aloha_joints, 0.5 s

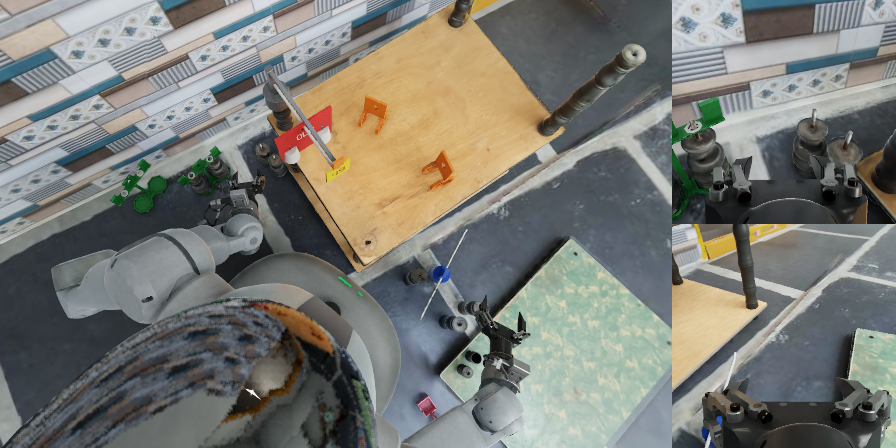R joints -83 80 54 107 -2 -27 -39, 427 -328 240, 79 23 -57, 26 -97 -2, 97. L joints 98 -58 -21 -100 -56 -14 -54, 251 497 139, 49 64 -59, 79 -62 -2, 65. Camera 128 8 1257, 16 14 -98, 67 -75 0
[1.706, -1.020, -0.367, -1.754, -0.972, -0.251, -0.943, 0.67, -1.448, 1.390, 0.938, 1.861, -0.043, -0.471, -0.686, 1.00]

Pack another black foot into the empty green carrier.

[1.701, -0.931, -0.273, -1.681, -0.893, -0.256, -0.684, 0.61, -1.448, 1.390, 0.938, 1.861, -0.043, -0.471, -0.686, 1.00]
